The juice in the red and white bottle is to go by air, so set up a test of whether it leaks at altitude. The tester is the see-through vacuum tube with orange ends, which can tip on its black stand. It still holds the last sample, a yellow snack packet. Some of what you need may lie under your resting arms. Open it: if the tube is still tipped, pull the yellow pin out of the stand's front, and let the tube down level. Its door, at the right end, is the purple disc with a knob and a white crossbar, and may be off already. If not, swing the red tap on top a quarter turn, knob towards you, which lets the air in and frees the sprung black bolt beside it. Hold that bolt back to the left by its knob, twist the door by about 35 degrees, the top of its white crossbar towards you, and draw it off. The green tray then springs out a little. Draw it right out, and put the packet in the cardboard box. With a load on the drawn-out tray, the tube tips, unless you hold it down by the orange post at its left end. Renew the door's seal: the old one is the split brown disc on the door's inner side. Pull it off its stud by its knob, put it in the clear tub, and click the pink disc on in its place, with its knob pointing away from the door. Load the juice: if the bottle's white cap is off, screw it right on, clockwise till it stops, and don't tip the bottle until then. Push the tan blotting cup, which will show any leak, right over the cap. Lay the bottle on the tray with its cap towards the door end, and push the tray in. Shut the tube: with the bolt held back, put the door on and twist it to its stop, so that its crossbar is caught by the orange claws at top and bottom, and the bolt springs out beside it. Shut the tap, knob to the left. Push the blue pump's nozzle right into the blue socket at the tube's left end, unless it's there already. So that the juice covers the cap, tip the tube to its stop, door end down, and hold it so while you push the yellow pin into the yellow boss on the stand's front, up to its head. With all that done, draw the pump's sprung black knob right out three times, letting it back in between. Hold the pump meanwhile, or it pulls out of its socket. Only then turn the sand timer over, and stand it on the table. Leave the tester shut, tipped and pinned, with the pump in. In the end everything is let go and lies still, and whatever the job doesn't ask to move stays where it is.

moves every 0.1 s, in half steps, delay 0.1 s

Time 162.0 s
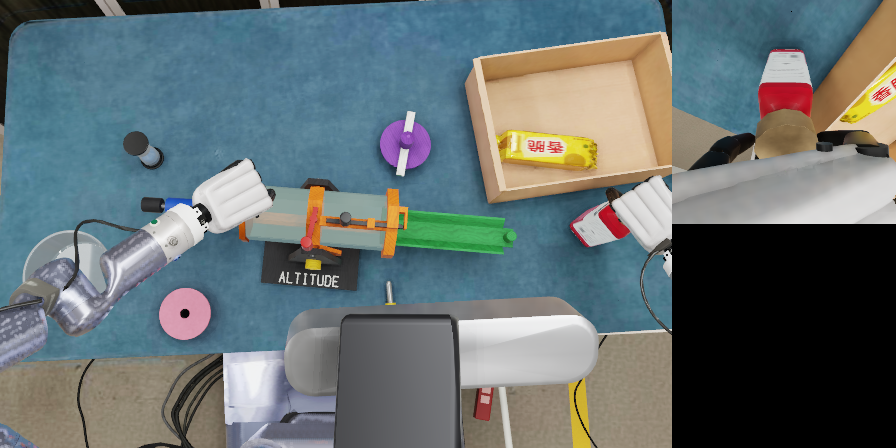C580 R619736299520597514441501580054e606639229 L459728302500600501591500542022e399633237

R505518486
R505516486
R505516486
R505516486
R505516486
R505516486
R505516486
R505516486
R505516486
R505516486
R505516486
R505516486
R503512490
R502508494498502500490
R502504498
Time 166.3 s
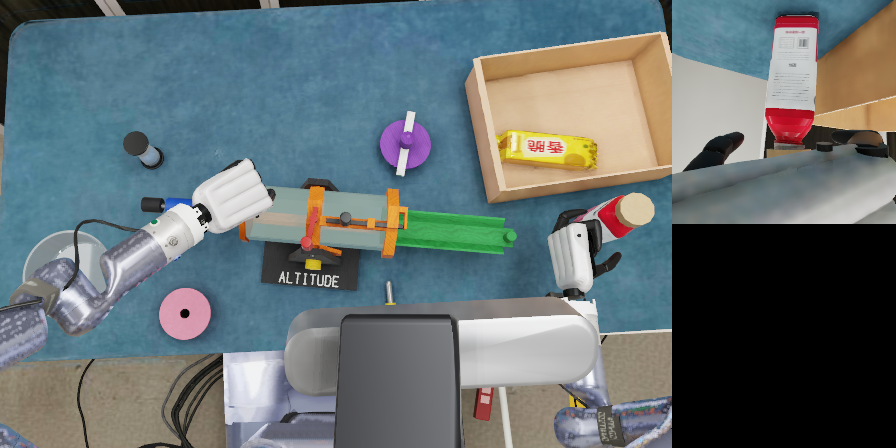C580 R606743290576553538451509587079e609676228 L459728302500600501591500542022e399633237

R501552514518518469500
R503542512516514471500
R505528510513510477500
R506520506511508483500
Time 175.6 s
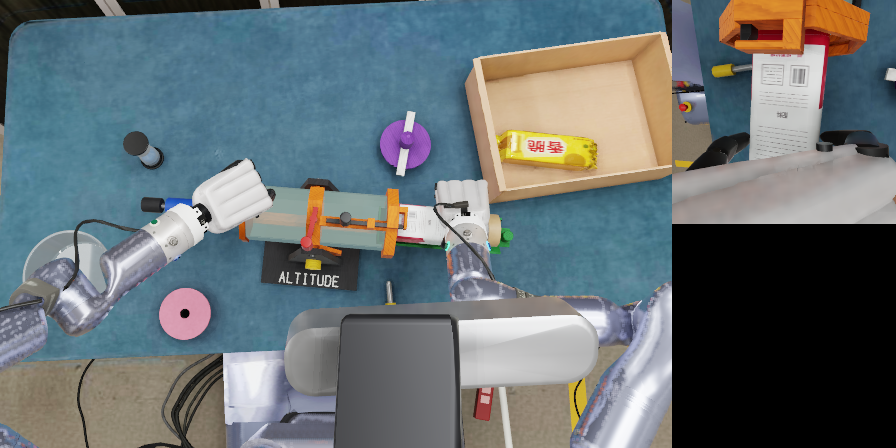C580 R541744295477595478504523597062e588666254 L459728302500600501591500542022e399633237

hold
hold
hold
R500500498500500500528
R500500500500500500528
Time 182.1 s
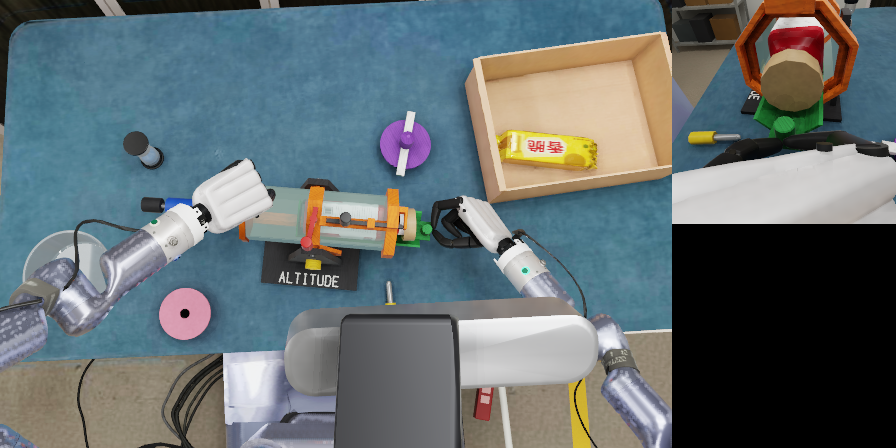C580 R536757295408538490492507599000e608695206 L459728302500600501591500542022e399633237

R446496505
R476498505
R492498502
hold
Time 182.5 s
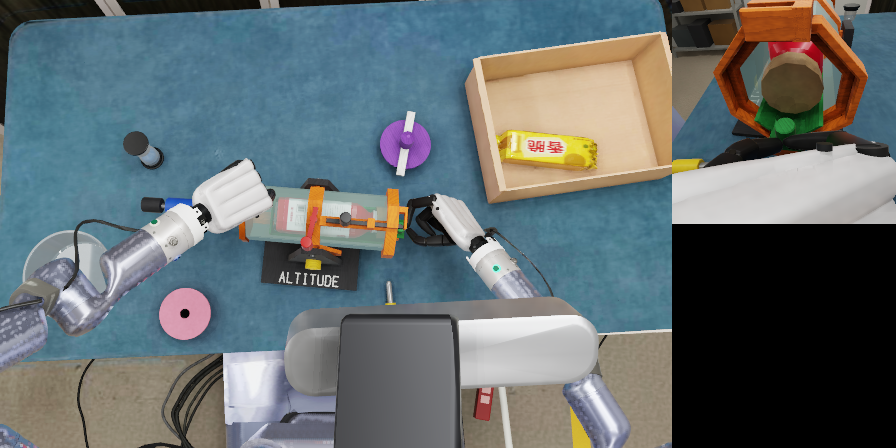C580 R527757296408537490492507599000e599708201 L459728302500600501591500542022e399633237

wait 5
R516498499
R534498498
R546504510505492482540
R543506522510486466540
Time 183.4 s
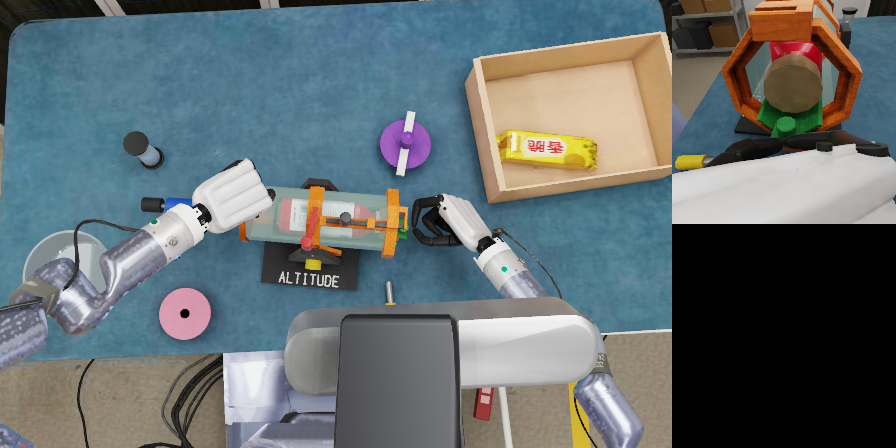C580 R532757296409540489491506599012e602703204 L459728302500600501591500542022e399633237

R530502538512478453534
R520502547513474445516
R513494557515472443509
R513496557513472443505
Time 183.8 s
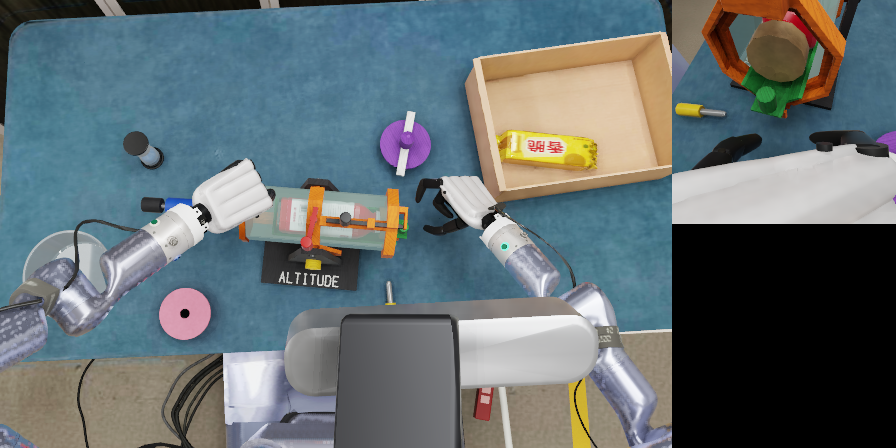C580 R535756305432570480475503597042e604697217 L459728302500600501591500542022e399633237

R515494563513470445500
R517492565513468447500
R518492571513464451500
R518492575512462453500
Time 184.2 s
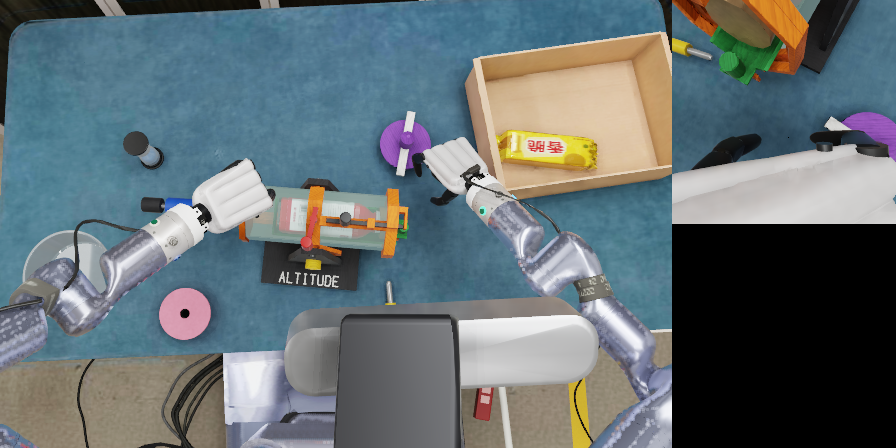C580 R537755316464590476457507590043e601686235 L459728302500600501591500542022e399633237

R514490571512470467500
R509492559509476478500
R510498547507482486500
R506496540507486490500
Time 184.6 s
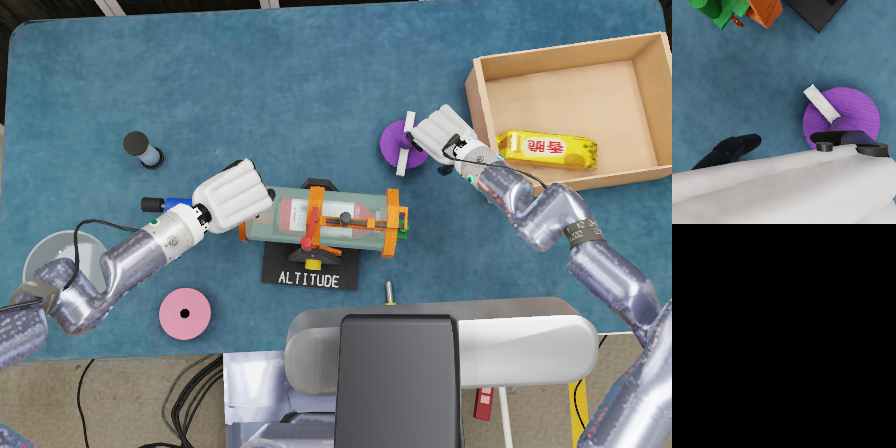C580 R539755329492597478438512577043e593671250 L459728302500600501591500542022e399633237

R504496536506490494500
R498500532504490496500
R498504532504490494500
R498506536505488490500
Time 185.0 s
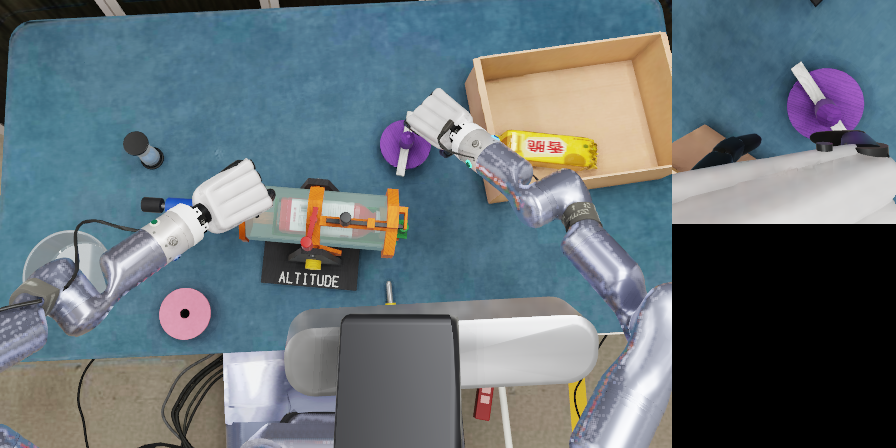C580 R539754335500599483431513572043e589673253 L459728302500600501591500542022e399633237

R496506538507486484500
R492504538509484482500
R497502522505490488500
R500500506
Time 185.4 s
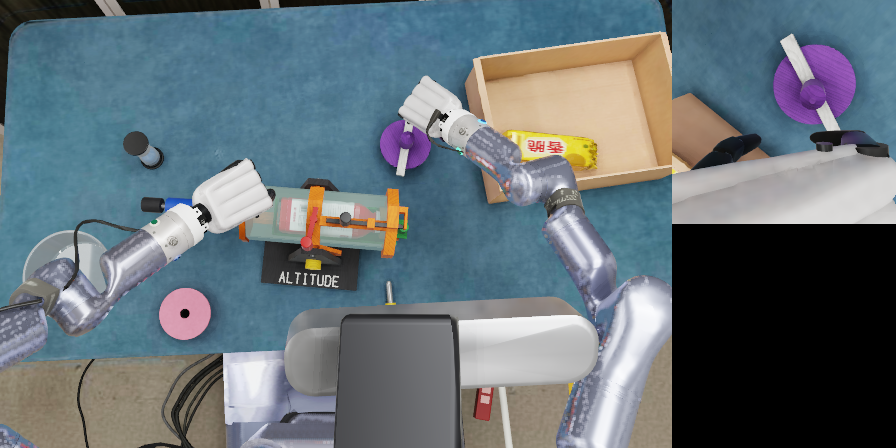C580 R538756342513598489425517564043e583678255 L459728302500600501591500542022e399633237

R504498502
R502498504
R502498504
R504498502
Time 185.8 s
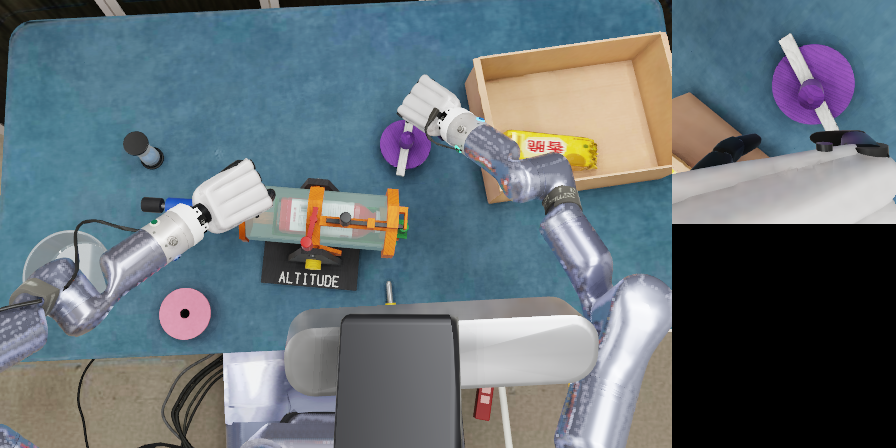C580 R538756342513598488426518564043e582679256 L459728302500600501591500542022e399633237

R504498502
R504498502
R504498502
R504498502
R506498502
R506498502
R506498502
R480512501
R456526498
R452538494
R468542494
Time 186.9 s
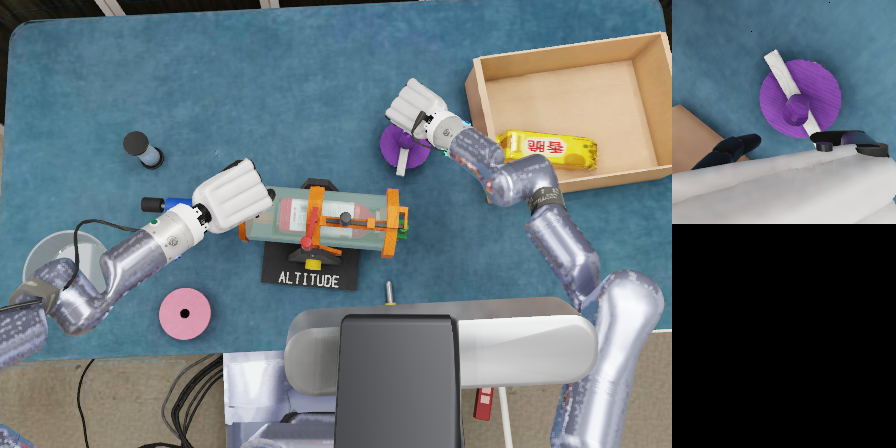C580 R532759342512598488426517565043e579680257 L459728302500600501591500542022e399633237

R490544497
R502542498
R508524500500502500460
R508508500500502500460
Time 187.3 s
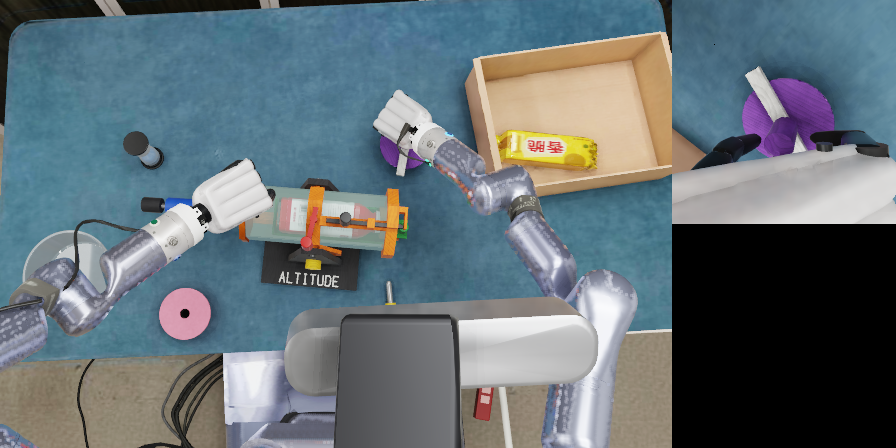C580 R529768340514598488425518564034e575685256 L459728302500600501591500542022e399633237

R506498504502502500479
R506498504502502500478
R506498504502500498478
R506498504
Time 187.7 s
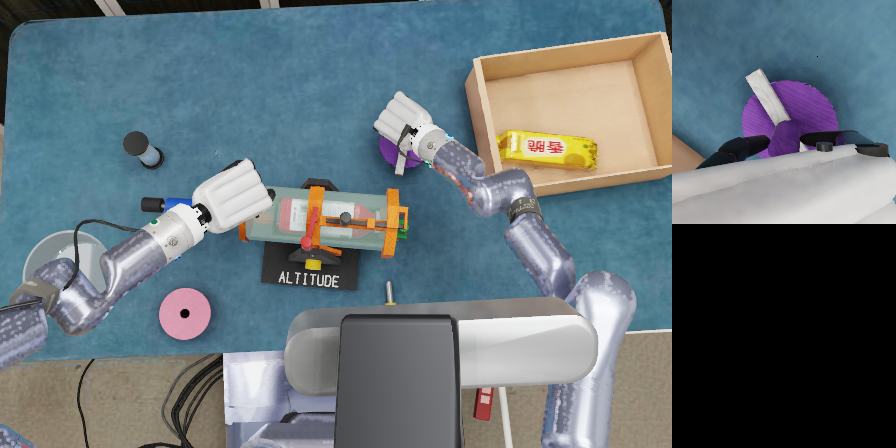C580 R529768340513599488426517565025e575686256 L459728302500600501591500542022e399633237

R508498504
R508498504
R506498504
R506498502
R506498502
R508498504
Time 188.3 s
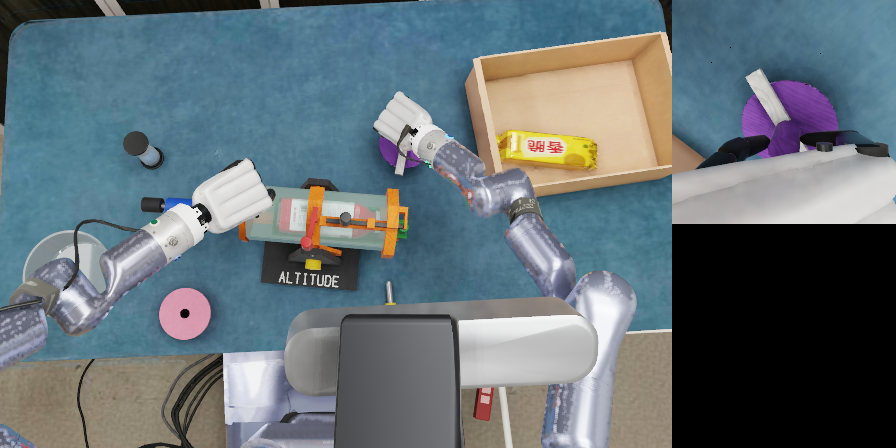C580 R529768340513599489425517564026e575686256 L459728302500600501591500542022e399633237

R508498504
R508498504
R508498504
R508498504
R506500504
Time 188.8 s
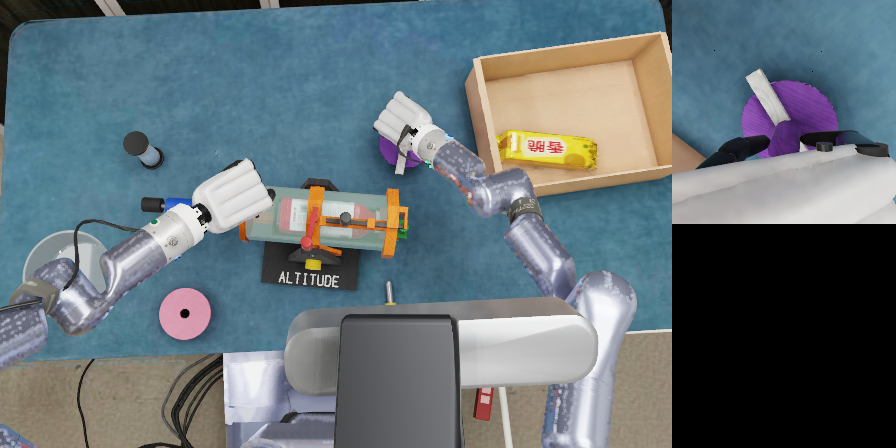C580 R529768340513599489425517564026e575686256 L459728302500600501591500542022e399633237

R506500504
R506498502
R506498502
R506498504
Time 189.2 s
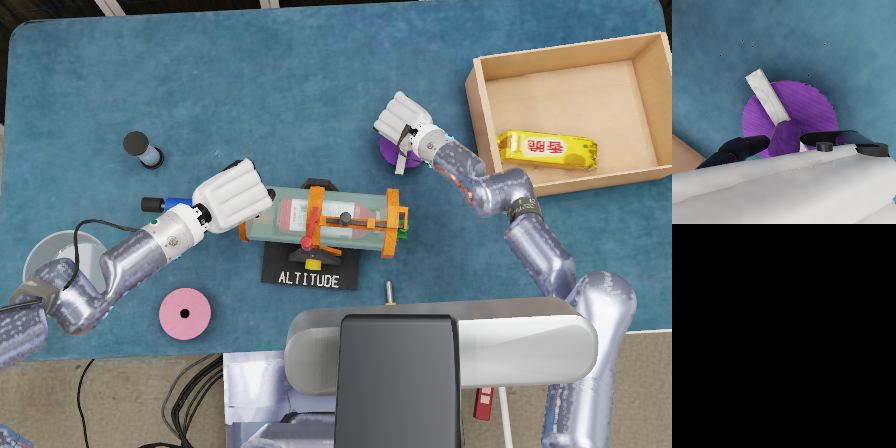C580 R529768340513599489426517564026e575686256 L459728302500600501591500542022e399633237

R508498504
R506498504
R506498504
R506498504
R506480504 L502500500500500500530
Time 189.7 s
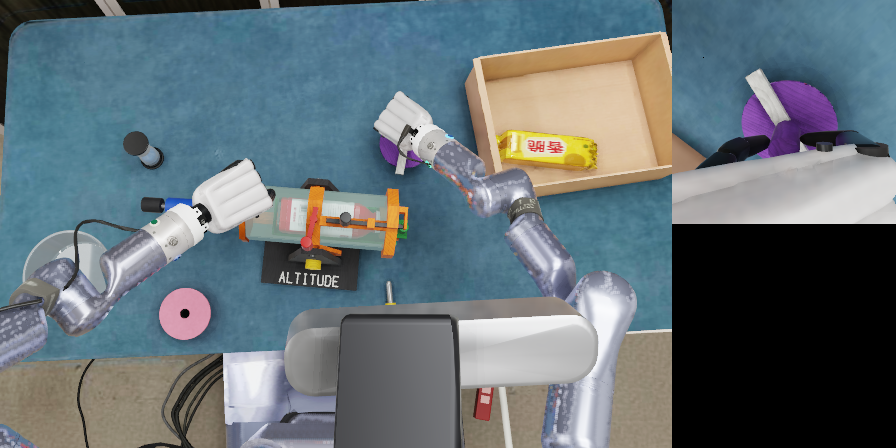C580 R529768340513599489425517564026e575685256 L459728302500600501591500542022e399633237

R506464502 L502500500500500500530
R504438504500498500490 L502498500500500498517
R502424502498498504490 L506492502502502498506
R482400491483504517490 L506474504
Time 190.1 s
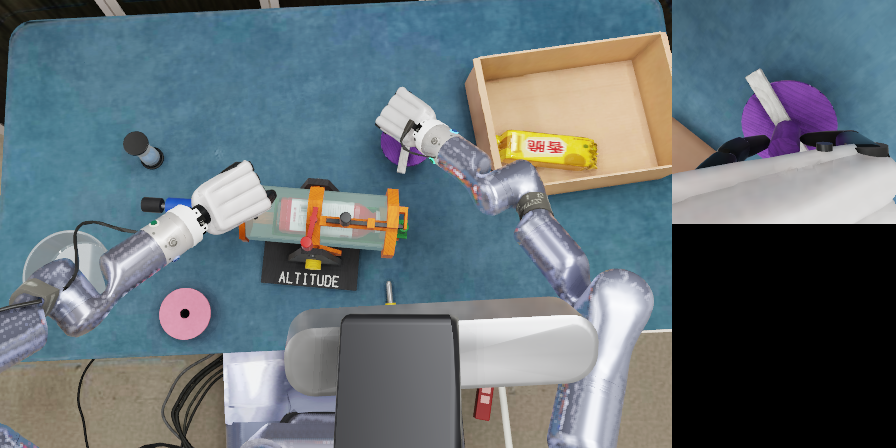C580 R529758340511599487425517564026e578679257 L458729301499600499591501542042e399632237

R467388476468508528490 L506456506
R450390469462510536490 L504446506503498486508
R446404465458512538490 L502446504499494474508
R440416461458516540490 L492462502498490458505
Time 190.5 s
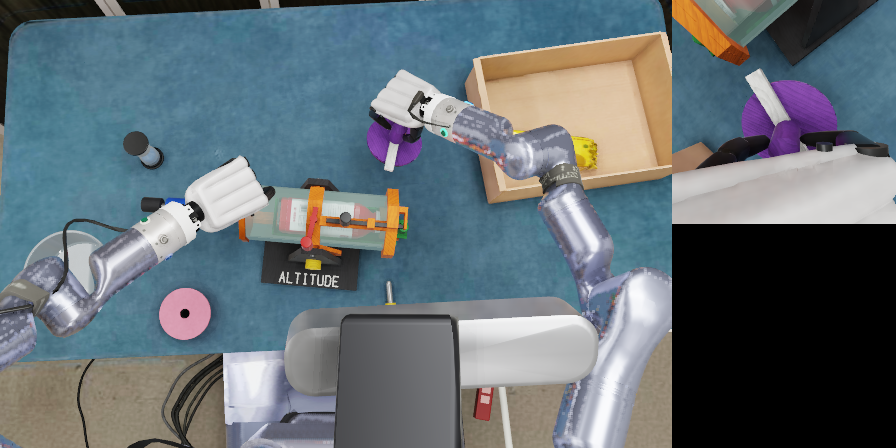C580 R519738333486591461426517565026e578671259 L458721301509600496589494546045e397631234

R438420461460522542490 L490478499499486446500
R440428459468524542490 L491488489495486440500
R438430459476524543490 L499480488495486438500
R448444461488522537490 L501474484497486440500
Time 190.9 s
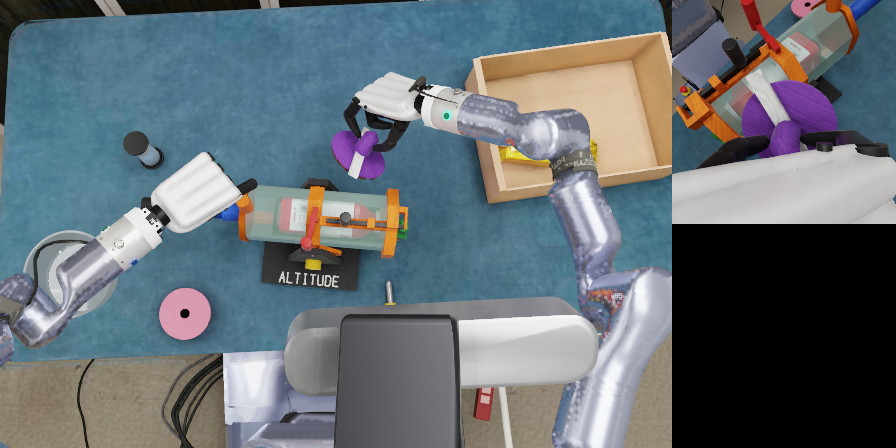C580 R505722323451567445434512574026e580670258 L455718299548587496574462556045e391641231

R456452466496520534490 L505472480497486438500
R464464466504518530490 L509466478497488438500
R468470466511518529490 L511462475497488438500
R474476469515516525490 L511458473499490436500
